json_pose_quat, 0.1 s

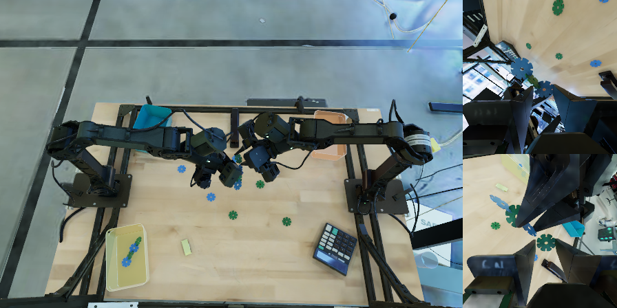R 54 -8 222, 1 71 -71, 72 49 50, 31. L 15 7 225, 0 -71 -71, 72 49 -49, 31. Camera -305 16 1027, 42 1 -91, 2 -100 0
{"right": {"position": [0.054, -0.008, 0.222], "rotation": [0.145, -0.361, -0.850, -0.355], "gripper": 0.031}, "left": {"position": [0.015, 0.007, 0.225], "rotation": [0.149, 0.361, 0.851, -0.352], "gripper": 0.031}}

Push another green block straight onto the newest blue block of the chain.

{"right": {"position": [0.051, -0.010, 0.223], "rotation": [0.144, -0.362, -0.849, -0.356], "gripper": 0.026}, "left": {"position": [0.015, 0.007, 0.224], "rotation": [0.149, 0.361, 0.851, -0.351], "gripper": 0.026}}
